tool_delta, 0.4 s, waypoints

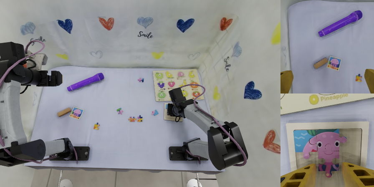R 209 879 346, 3 95 31, 100 0 -9, 33. L -399 599 381, 0 89 47, 100 -1 1, 94. Camera 907, 1 89 46, 100 -1 0

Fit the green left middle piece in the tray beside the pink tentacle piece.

R504492483500500500499 L500500500
